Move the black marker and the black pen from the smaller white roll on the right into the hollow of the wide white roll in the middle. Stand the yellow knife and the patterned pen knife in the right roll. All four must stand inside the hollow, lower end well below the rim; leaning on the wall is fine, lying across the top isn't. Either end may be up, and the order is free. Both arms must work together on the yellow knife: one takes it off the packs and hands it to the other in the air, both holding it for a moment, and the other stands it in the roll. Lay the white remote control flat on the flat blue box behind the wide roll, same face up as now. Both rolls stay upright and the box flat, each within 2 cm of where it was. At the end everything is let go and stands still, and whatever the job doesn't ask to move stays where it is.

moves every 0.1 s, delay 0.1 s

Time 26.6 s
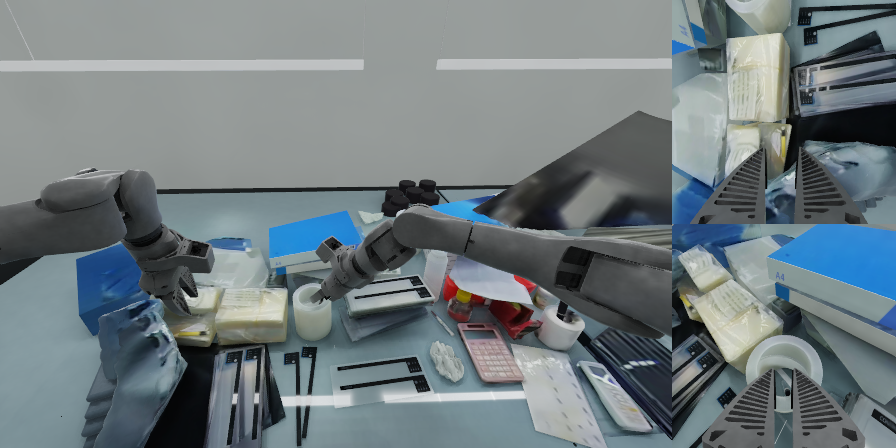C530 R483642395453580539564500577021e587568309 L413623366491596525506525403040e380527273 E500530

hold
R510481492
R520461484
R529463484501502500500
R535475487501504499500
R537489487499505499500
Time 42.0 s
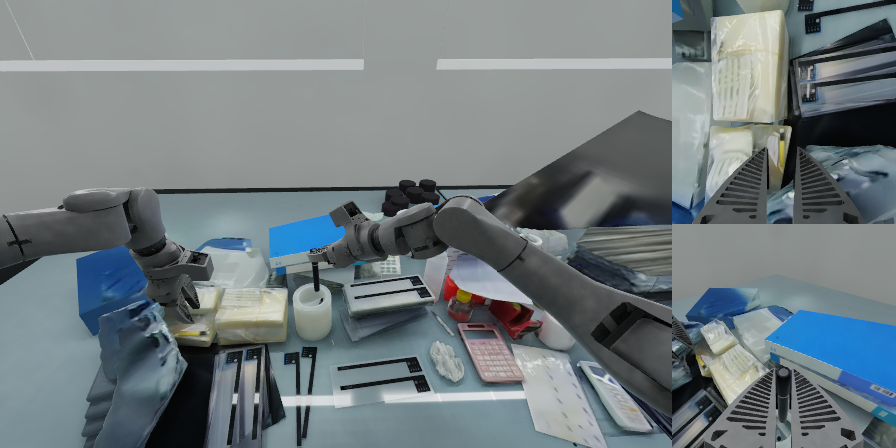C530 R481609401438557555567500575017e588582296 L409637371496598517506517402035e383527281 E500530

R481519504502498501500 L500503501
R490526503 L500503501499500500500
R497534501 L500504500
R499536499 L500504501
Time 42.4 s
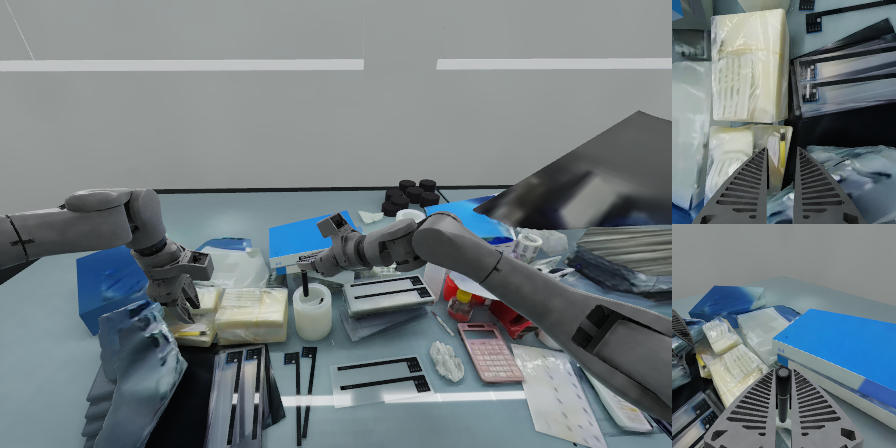C530 R474617403436555554564499577017e585584296 L409638371496599517507517402035e383528282 E500530

R500522499 L499502501
R500519500 L499502500499500499500e501494503
R500522500 L499502500e501494503
R500524499 L499494509
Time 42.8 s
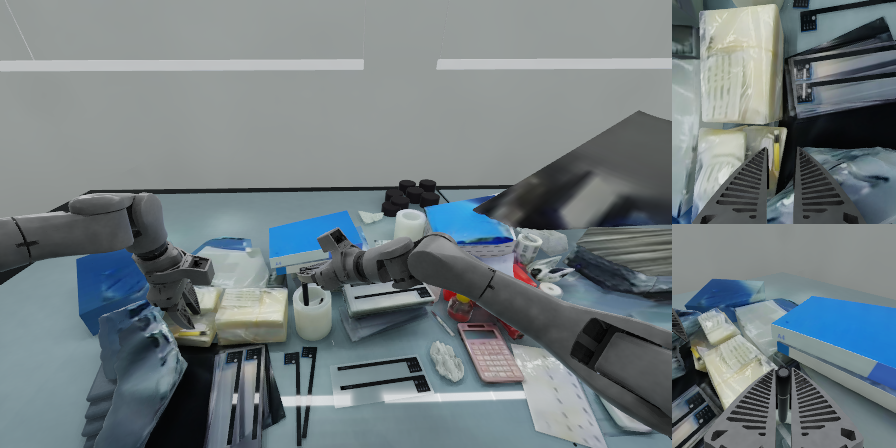C530 R474627402436555554564499576017e585587293 L409640370497599514507514401035e383527283 E500530

R499514499 L500498504
R499511499
R499512499 L500500501
R499513499 L500501501
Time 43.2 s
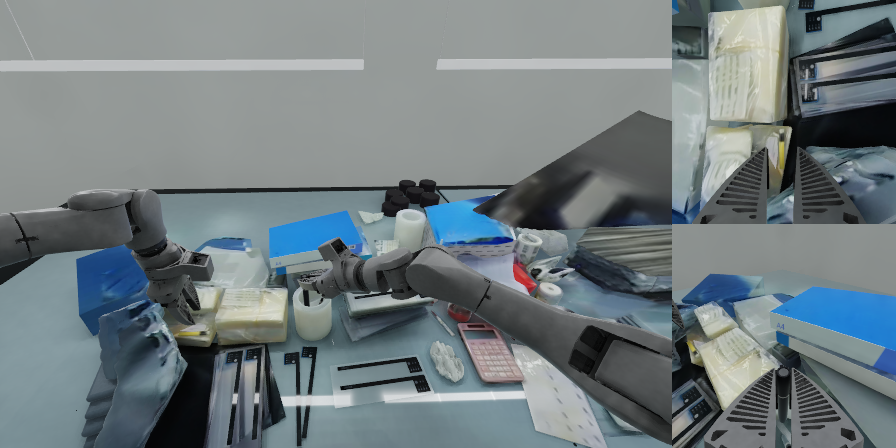C530 R474633402436555554565499576017e584588291 L408639372497599515507515401035e383527283 E500530

R498511499
R498509499
R499507499
R499507499 Le501494503
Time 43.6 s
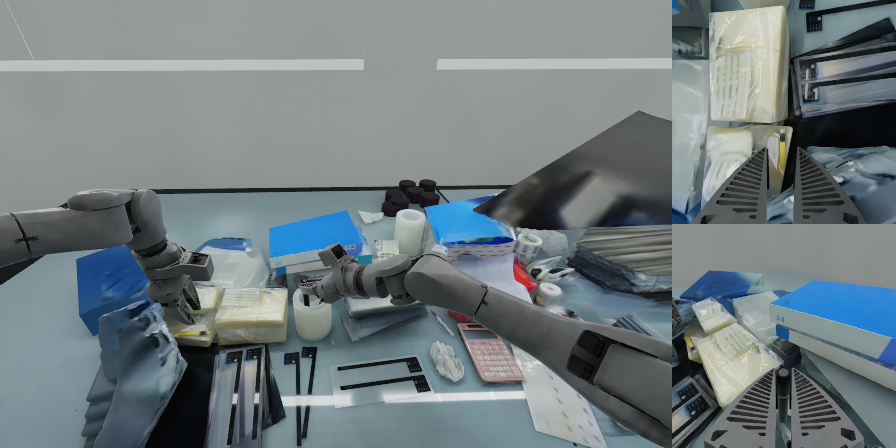C530 R474636402436555554565500576017e584589290 L408639372497599516507516401035e383527283 E500530

R499507499e495505495 Le501494503
R498507499e495505495 L499492508
R499507498
R500504499500499500514 L498504497
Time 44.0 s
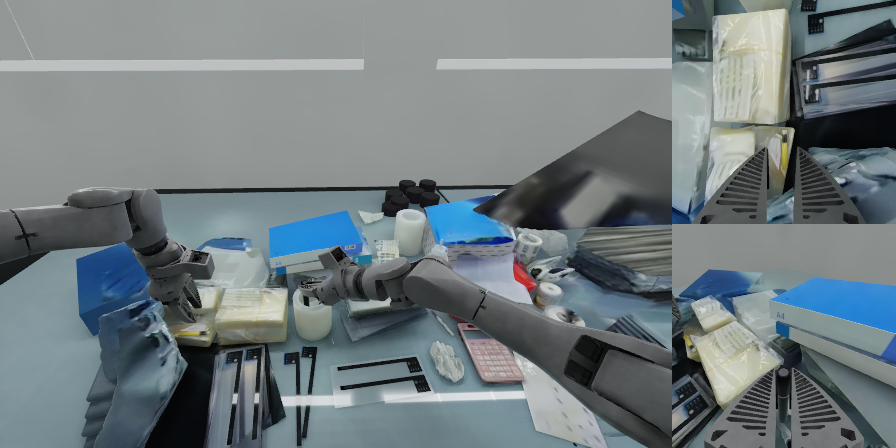C530 R474638402436555554565500576017e583590289 L409639373498599516507516402035e384525284 E500530

R499502499500499500514 L499503498
R500502500501500499509
hold
hold
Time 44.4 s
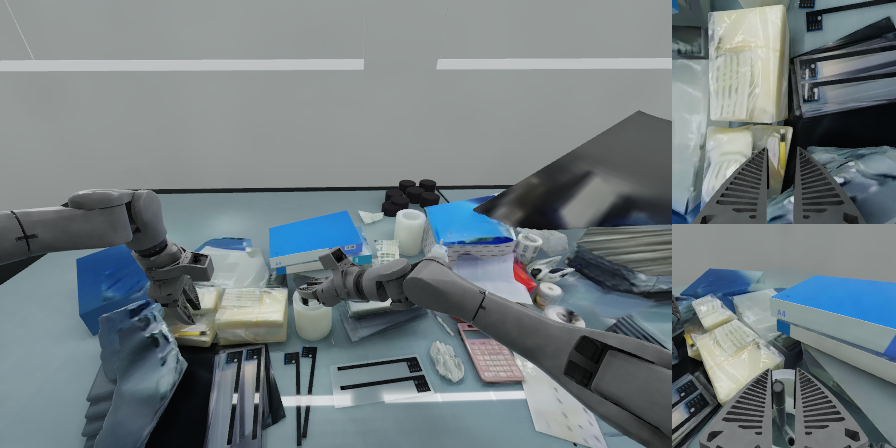C530 R474639402436555554564500577029e583590289 L408640372497599516507516401035e384525284 E500530

hold
hold
hold
hold
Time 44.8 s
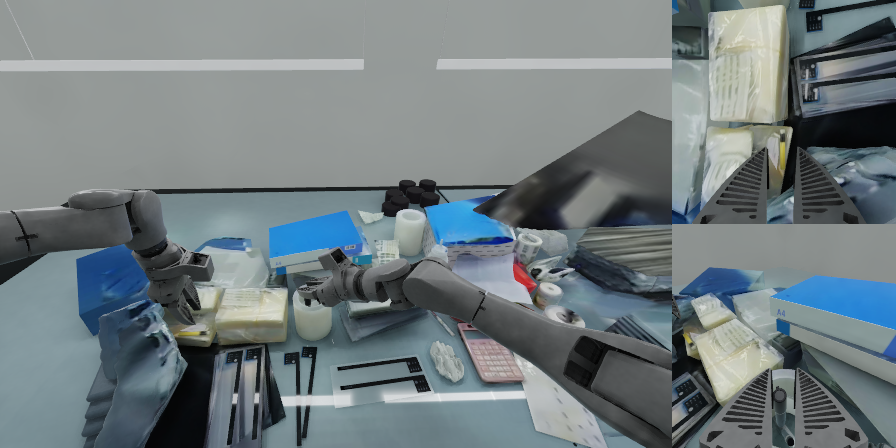C530 R474639402436555554564499577029e583590289 L408640372497599515507516401035e384525284 E500530

hold
hold
hold
hold
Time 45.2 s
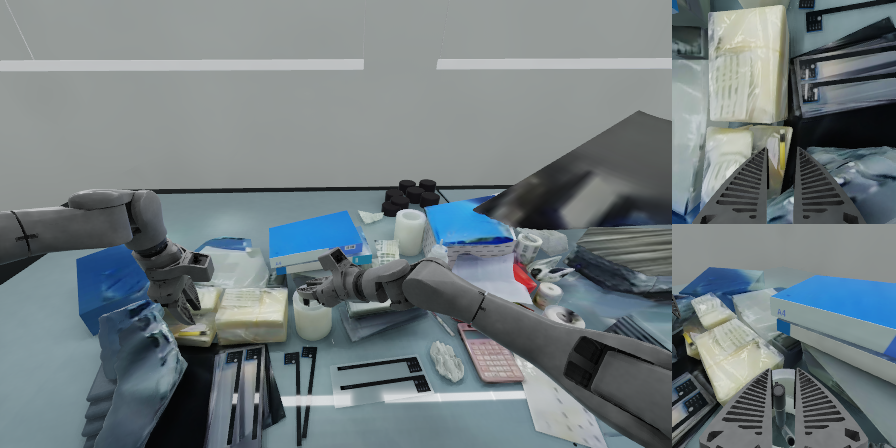C530 R474639402436555554564499577029e583590289 L408640372497599515507516401035e384525284 E500530

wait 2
R506487495 L500511502500500500494
R512474490 L499522504500500500494
R513478491 L500522501
R514480489 L501523502499500500496
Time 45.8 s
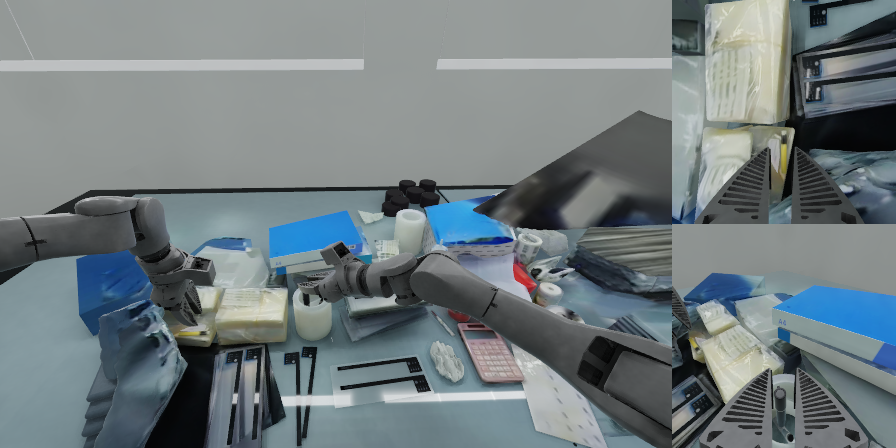C530 R476632400436554555564498577029e586589288 L408644373497599516507516402028e385527286 E500530

R516475487 L501527503
R514480489 L501523502
R508494494 L501520501
R503501497 L501521502
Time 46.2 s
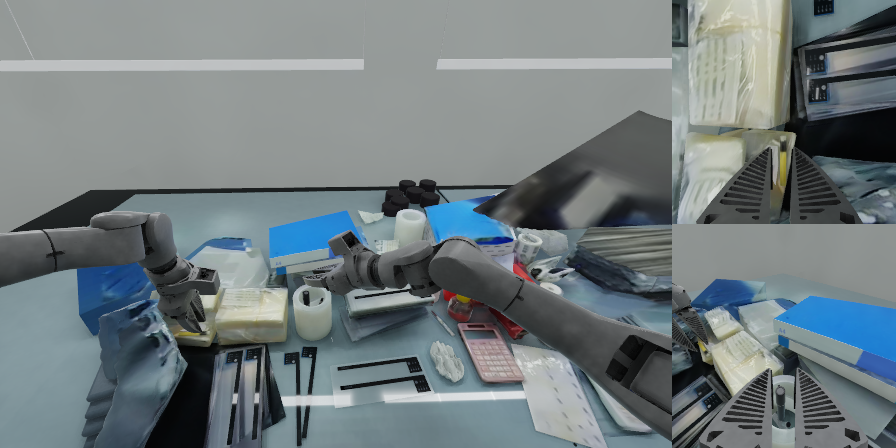C530 R480623396436554555564498577029e591587287 L408653375497599516508516402024e386531289 E500530

R502502498 L501520501
R501501499 L501518501
L501511500499500499494
R501501499 L501505498499500499494
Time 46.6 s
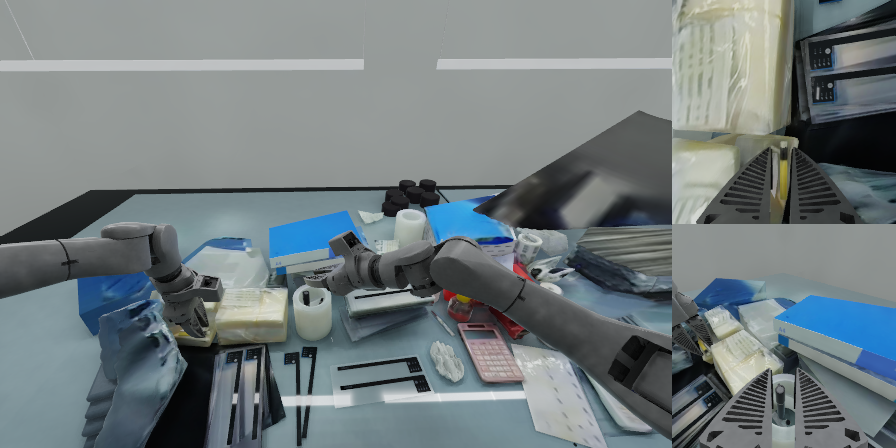C530 R481623396436555554564498577029e592587287 L408660376497599515508516402023e388534292 E500530

L501501499500500500489
L501501499500500500490
L500501499500500500493
L499501499500500500495
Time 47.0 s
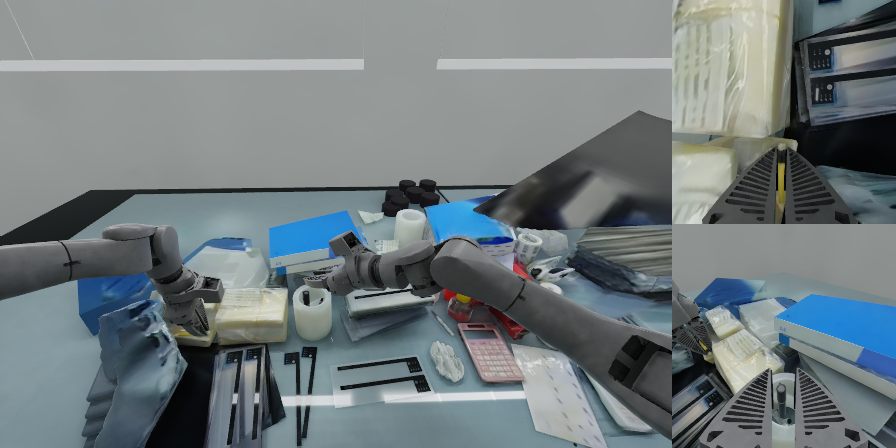C530 R481624396436555554564499577029e592587287 L408660376497599515508515401009e388534292 E500530

L500500499500500500495
L500500500500500500495
L503486499501500500504
L506471499503500500500
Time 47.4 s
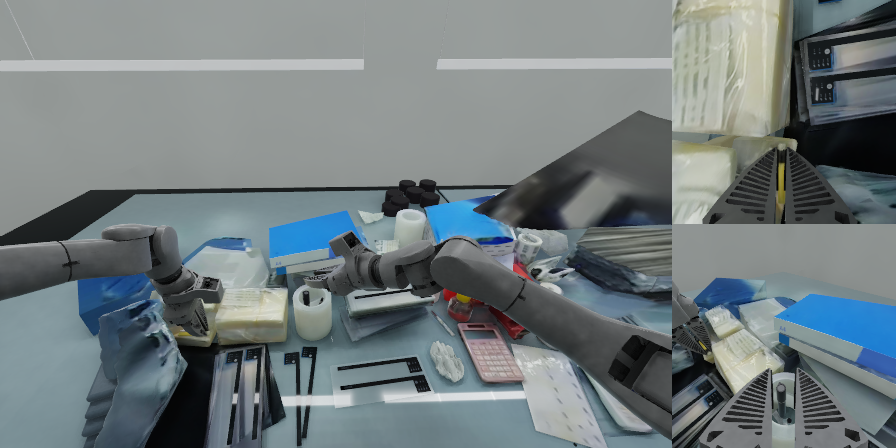C530 R481624396436555554564499577029e592587287 L408660375497599515508515401008e388534291 E500530

L505465502503500500500
L504465501505500501500
L505464502507500501500
L504467502507500500500
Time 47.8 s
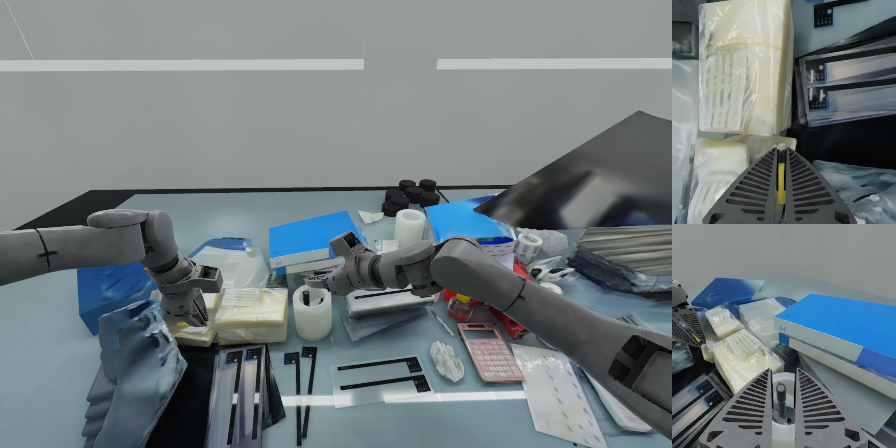C530 R481624396436555554564499577029e592587287 L411648374497598520508520402008e385529286 E500530

L501479502504500500500
L501483501503499500500
L502482501503499500500
L502482502504500500500
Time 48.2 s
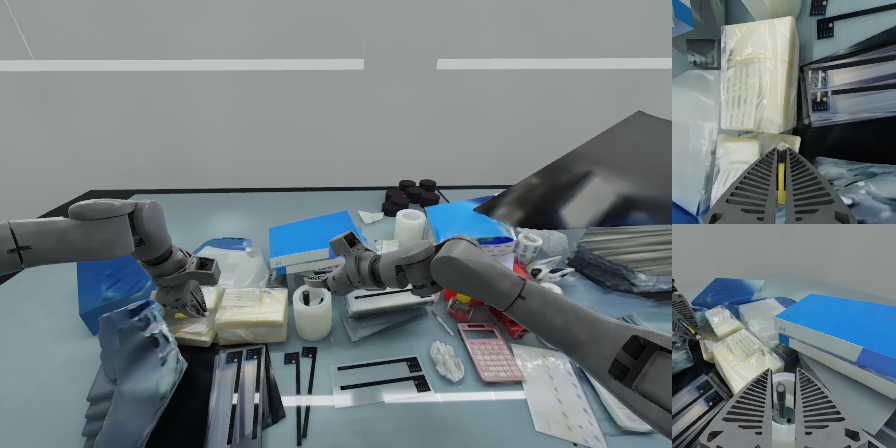C530 R481624396436555554564499577029e592587287 L413639374497597525508526404008e382525281 E500530

L501485502503500500500
L500488501
L501489501502500500500
L501491501
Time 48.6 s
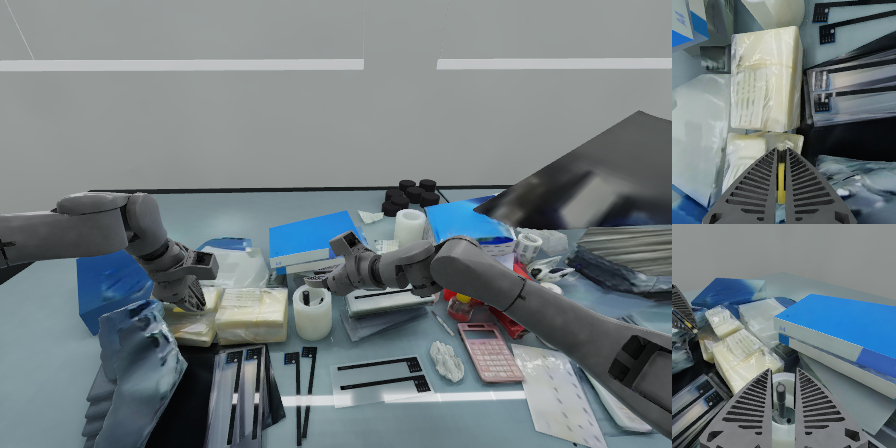C530 R481624396436555554564499577029e592587287 L413635374497596528508529404008e381524278 E500530

L500492502
L500492502502499500500
L501492501
L501492502
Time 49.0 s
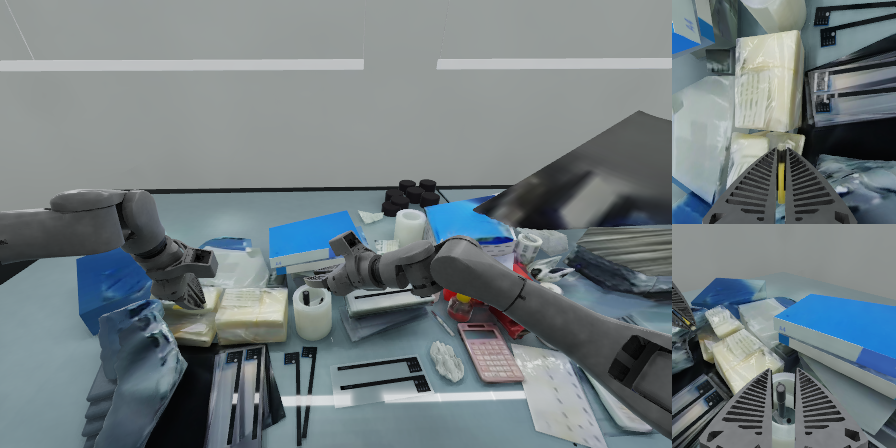C530 R481624396436555554564499577029e592587287 L413632374497595530508530405008e381523277 E500530

L500494502
L500496501
L500497501
L500497501
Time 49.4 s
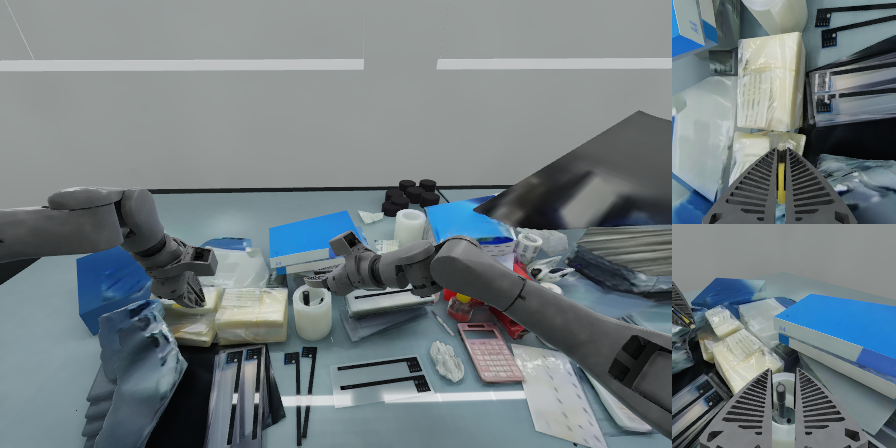C530 R481624396436555554564499577029e592587287 L414631374497595530508531405008e381522277 E500530

L500497501
L500497501
L500499501
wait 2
R512494494504501506500 L508497502497495495500
R524488489508503512500 L517495504494490490500
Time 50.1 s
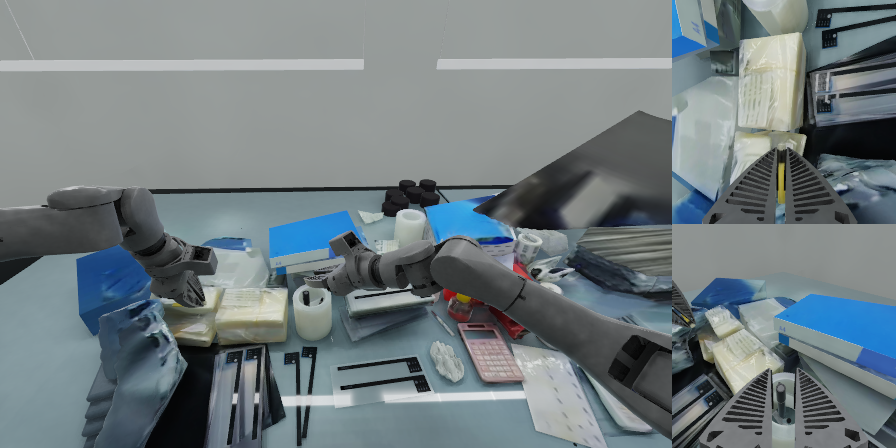C530 R482622396435553555564499577029e593587285 L414631374498596530510530405008e381522277 E500530

R529494482509503513500 L519493507494489488500
R529497479509503512500 L519494506494489487500
R529495479509503512506 L518494506493488487500
R528495479509503513506 L518494506492488488500
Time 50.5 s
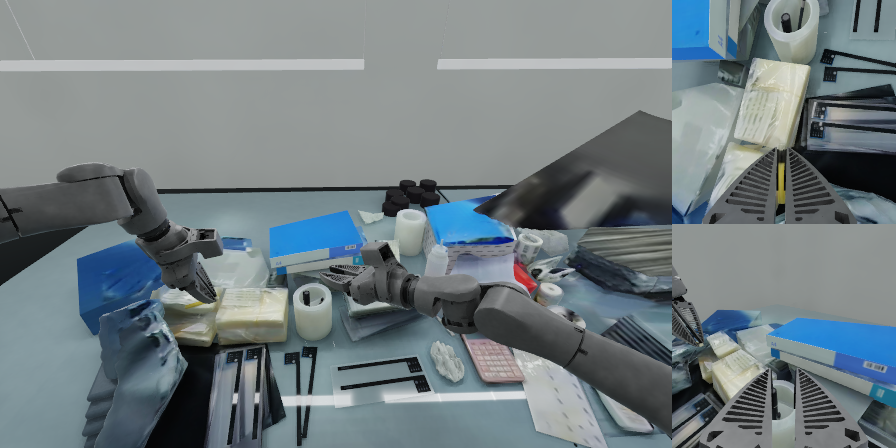C530 R494615392430532564568501573031e605589267 L422628376512597521530517406008e383522282 E500530

R528495479509503513505 L519494507493488488500
R529496480509503513500 L519494506493488487500
R528494480509503513500 L518496505493488487500
R528493481509503513500 L518497505493488487500
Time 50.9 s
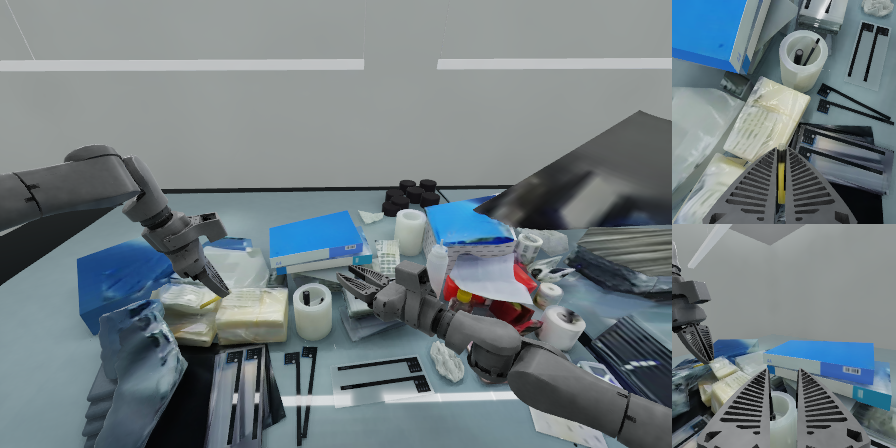C530 R506609385429508570571505570036e609589251 L431624379527595514547499412008e386523288 E500530

R527492481509503513505e486511470 L518497504492489488500
R528491481510504513505e481514474 L518497505492488488500
R526493480509504513500 L520496505492488487500
R526491481509503513500 L519497504493488487500
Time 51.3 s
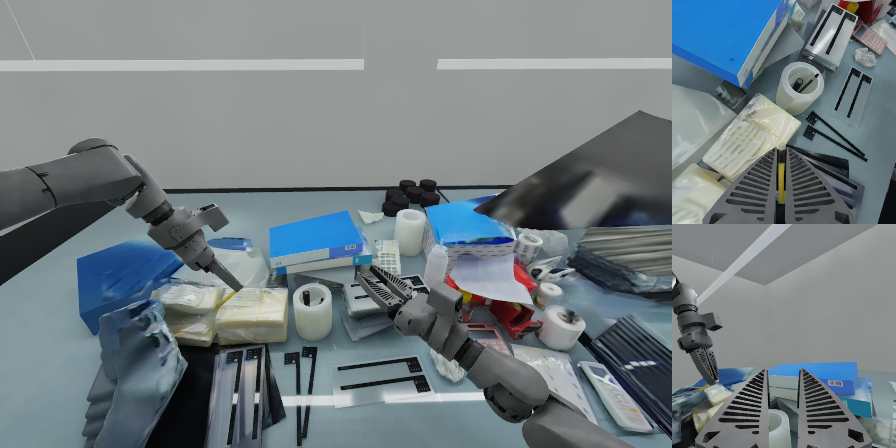C530 R519604379434485573573508568040e605593241 L439621381543590510559480422008e388525292 E500530

R528489483509503514500 L520497504493488487500
R529488484510504514500 L518499503492488488500
R516494489506503508500 L519499503492488488500
R502500495501501503500 L520498503492488488500
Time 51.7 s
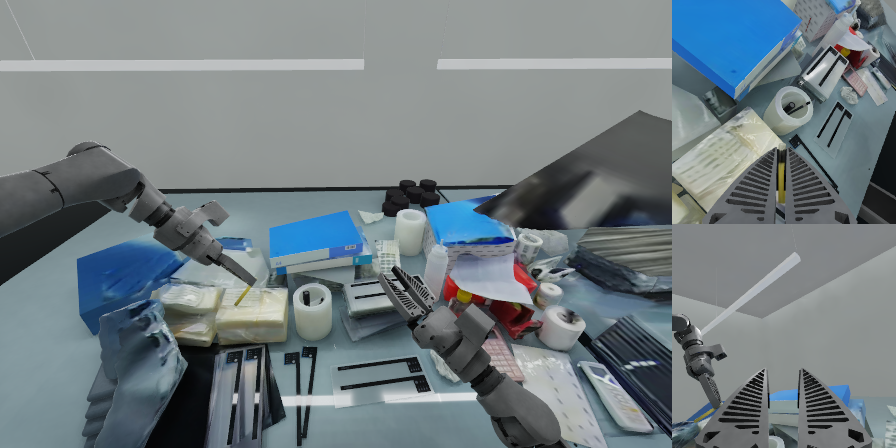C530 R530599373441464573574512566040e596598238 L448618383558581510566460436008e390528295 E500530

R498501497 L521499502492488488500
R498501497 L521499502492488488500
R498501497 L521500501491488488500e502507502
R498501497 L521501501491488488500e501507501
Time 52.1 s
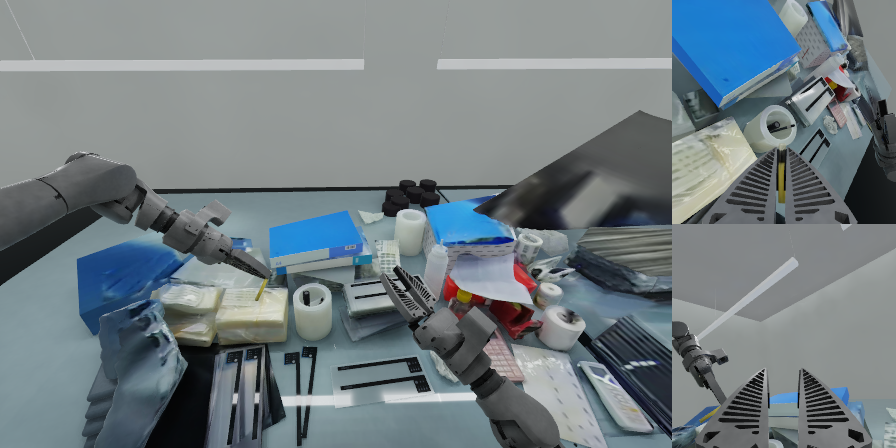C530 R531599372442463573574513566040e595598237 L457614385571569513566441453008e391532296 E500530

R499501497 L519498505493488489500
L520498503492488488500
L522501500491488488500
L522503500492488489500
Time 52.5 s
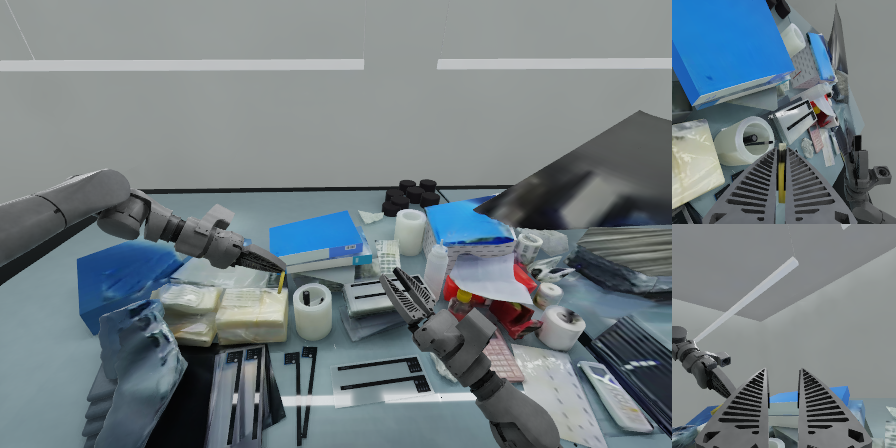C530 R531599372442463573574513566040e595598237 L467610388580556520559425471008e391536294 E500530

L522504500492488489500
L522503501492488488500e495511489
L523502501492488488500e495509488
L521499504493487489500
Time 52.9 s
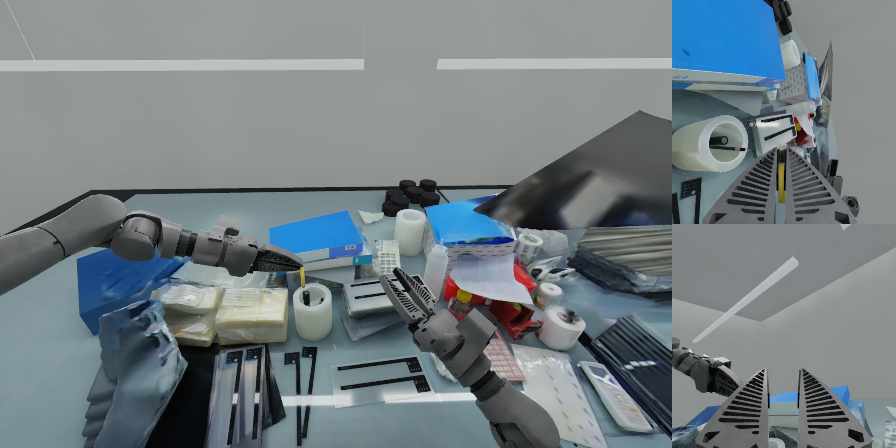C530 R531599372442463573574513566040e595598237 L477607389586542528547412490008e389542290 E500530

L522500503492487489500
L523501502492488489500
L524500502492488489500
L524499502492487489500
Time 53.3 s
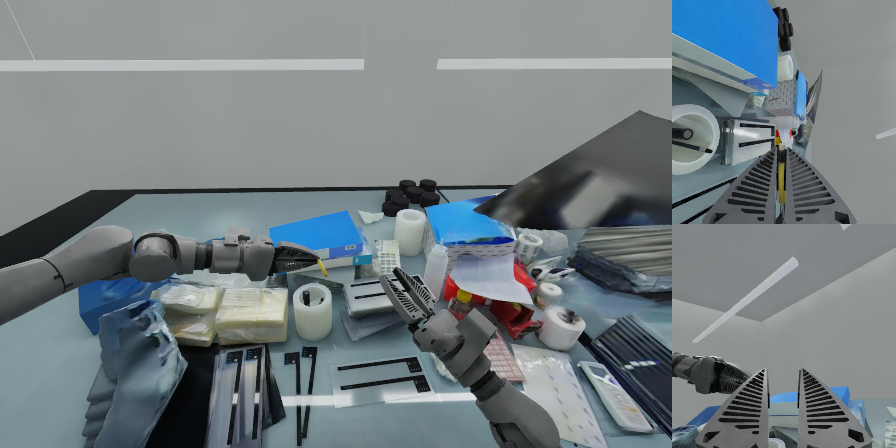C530 R531599372442463573574513566040e595598237 L487604391586530540530405506008e387546285 E500530

L524500502492487488500
L524500502492488488500
L514503500495493494500
L513502500496494494500e502516492
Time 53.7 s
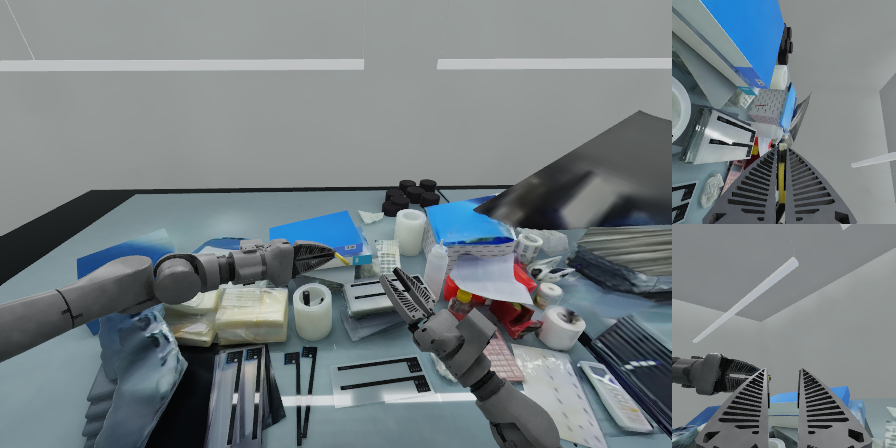C530 R531599372442463573574513566040e595598237 L497602392583521551512403520008e387551280 E500530

L515498503495492492500e503520491
L518504498494492492500
L510504498496495496500
L507502500497496497500
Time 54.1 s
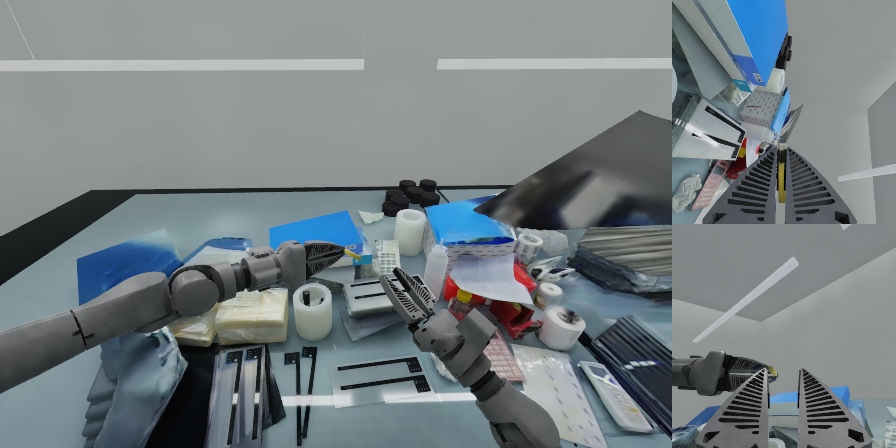C530 R531599372442463573574513566040e595598237 L502601393580516558501403525008e388557278 E500530

L507500502497496496500
L508501500497496496500
L507501501498497497500
L506501501498497497500e504514495
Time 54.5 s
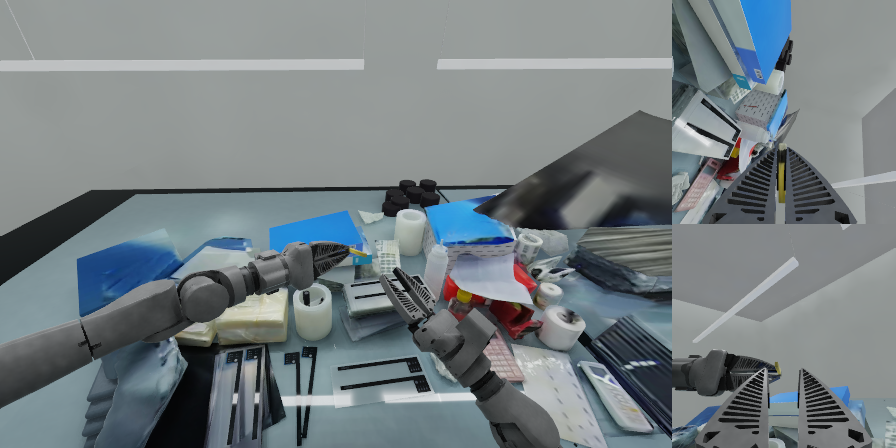C530 R531599372442463573574513566040e595598237 L505600393578514562495404528008e389560277 E500530

L504500501498497497500e504514493
L506505497498498498500
L505504499498497498500
L504503501499498499500
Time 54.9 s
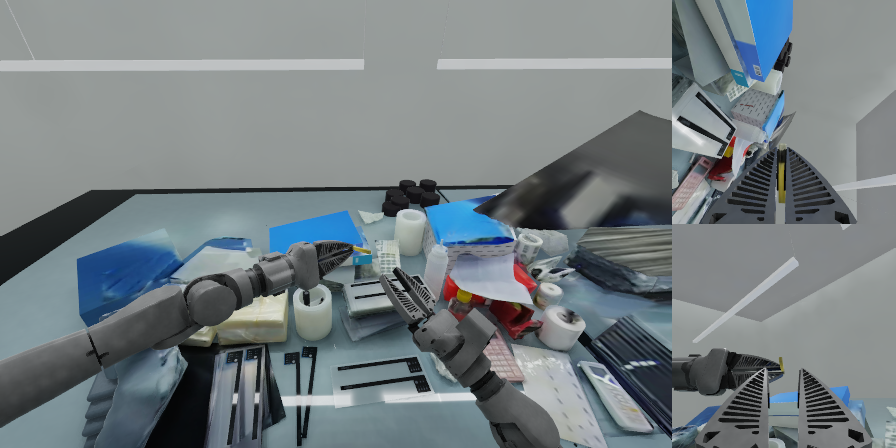C530 R531599372442463573574513566040e595598237 L507599393576512564490405530008e390564276 E500530

L502502500
L499503500e501505497
L499503501e501505497
L500505499
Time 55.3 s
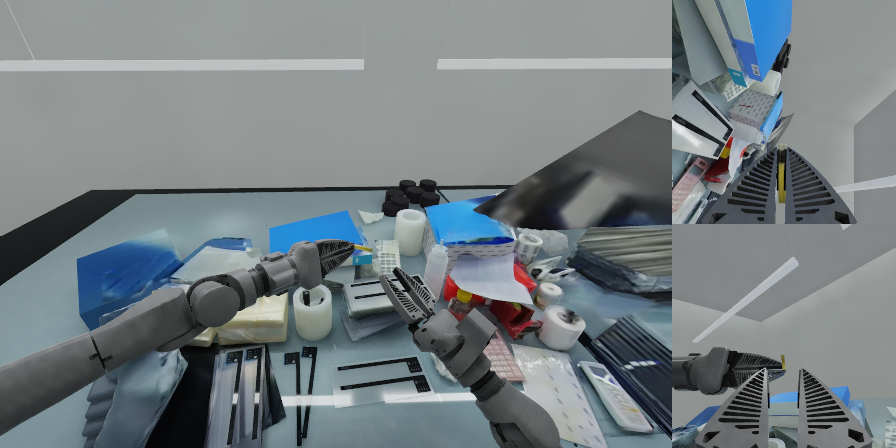C530 R531599372442463573574513566040e595598237 L508598393575511565488405530008e390565275 E500530

L500504499
L500503499
L499502500
L499502500
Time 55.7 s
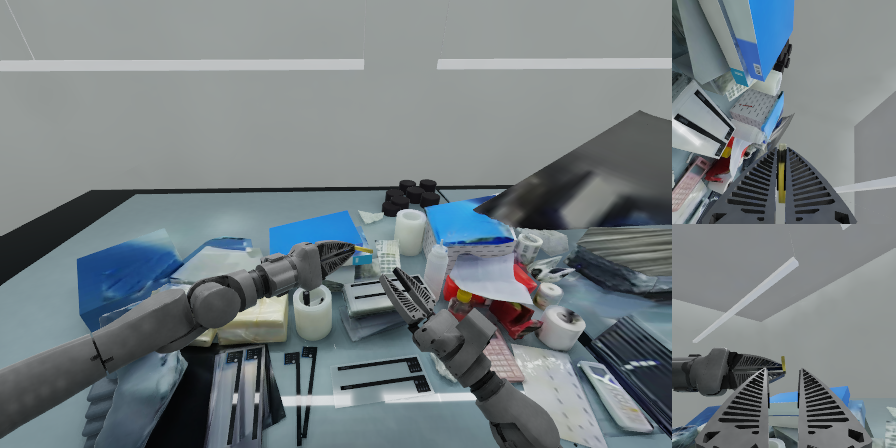C530 R531599372442463573574513566040e595598237 L508599393575512565489405530008e391566275 E500530

hold
hold
hold
R492495509500500500495
R485490518501500500495
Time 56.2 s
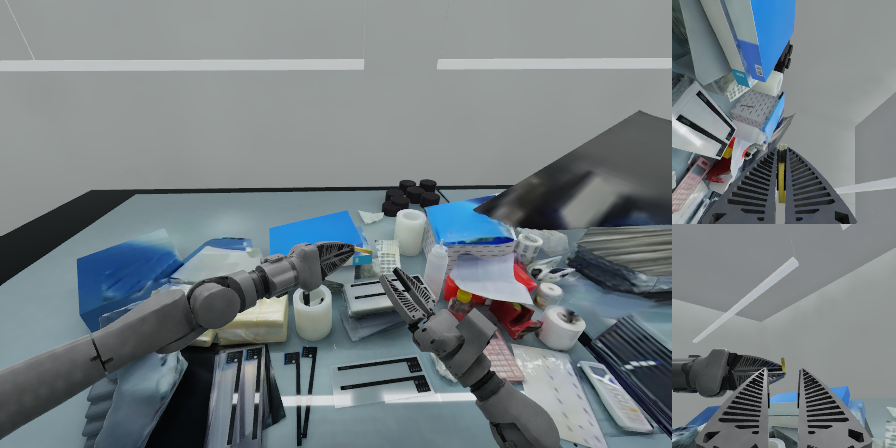C530 R530599372442463573574514566039e595599237 L508600393575512565489405530008e391566275 E500530

R487492514
R489493514500500499493
R488495516500500498494
R487492515
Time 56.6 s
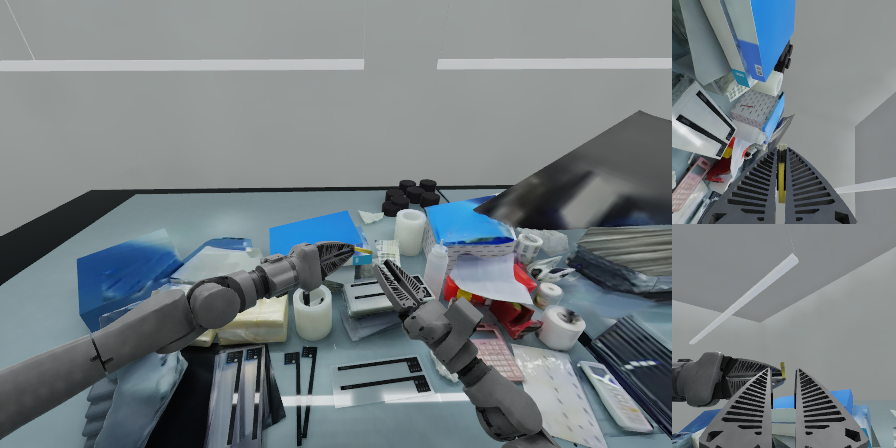C530 R526596377443463573574514566029e593600241 L508600393575512565489405530008e391566275 E500530

R492495510
R494498509
R493498509
R493497509
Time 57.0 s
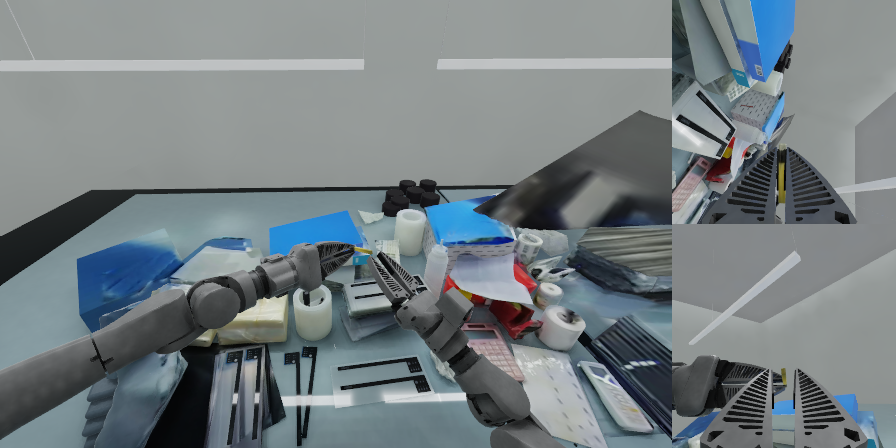C530 R523594381442462573574513566028e591601244 L508600393575512565489405530008e391566275 E500530

R494498507
R494498506
R495498506
R495498506
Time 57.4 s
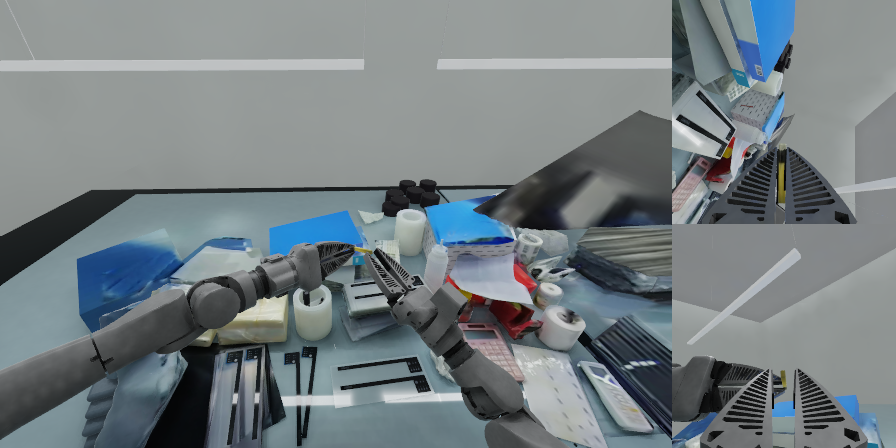C530 R521593383442463573574513566028e591601245 L508600393575512565489405530008e391566275 E500530

R495498506
R495499505
R497500504500500499494
R498500502500500499494
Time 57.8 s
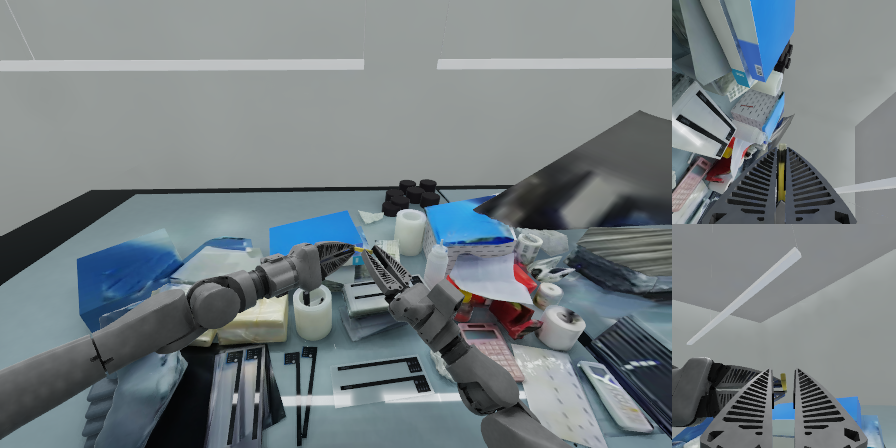C530 R520592384442462573574513566026e590601246 L508600393575512565489405530008e391566275 E500530

R498500502500500499488
R498501502500500499488
R498501502500500499491
R499500501500500499494
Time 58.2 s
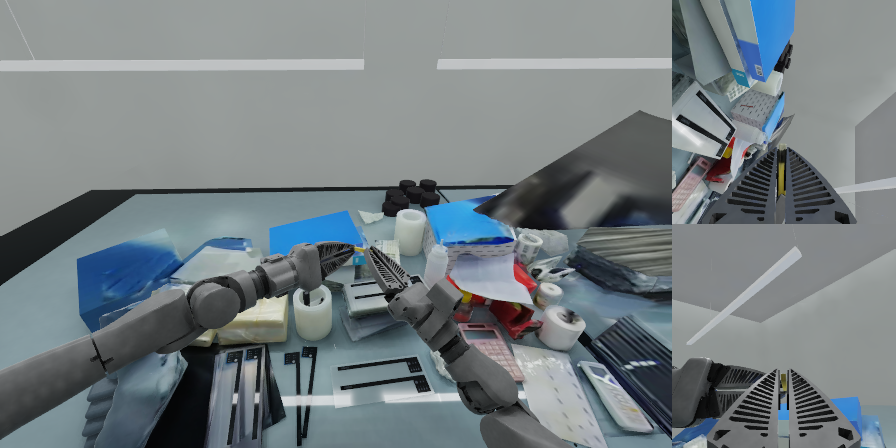C530 R520592385442463573574513566008e590601247 L508600393575512565489405530008e391566275 E500530

R499501501500500499495
R500501500500500500495
R500500500500500500495
R500500500500500500495
R500500500500500500504
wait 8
L501500500500500500534
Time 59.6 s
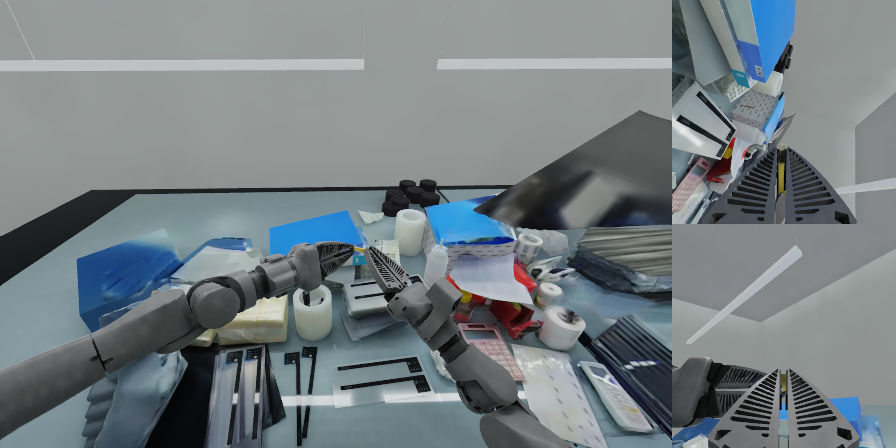C530 R520592385442463573574513566006e590601247 L507600393575512565489405530008e391566275 E500530

L501500500500500500534
L500500500499499500520
hold
L498502501
